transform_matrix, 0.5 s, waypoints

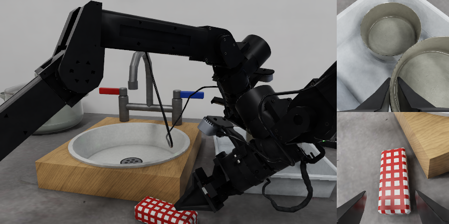R 190 -37 54, 8 77 -64, 91 -31 -26, 58. L 428 -159 101, 48 -36 -80, -64 -77 -4, 7. Camera -215 -75 311, 95 17 -26, 18 -98 0
right matrix: 0.396 0.915 0.082 0.190 0.563 -0.312 0.766 -0.037 0.726 -0.257 -0.638 0.054; gripper: 0.058
left matrix: 0.598 -0.639 0.484 0.428 -0.532 -0.768 -0.357 -0.159 0.599 -0.044 -0.799 0.101; gripper: 0.007

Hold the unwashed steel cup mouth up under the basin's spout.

right matrix: 0.558 0.782 0.278 0.220 0.433 -0.560 0.706 -0.113 0.708 -0.274 -0.651 0.118
left matrix: 0.598 -0.639 0.484 0.429 -0.548 -0.766 -0.336 -0.158 0.585 -0.064 -0.808 0.095; gripper: 0.000
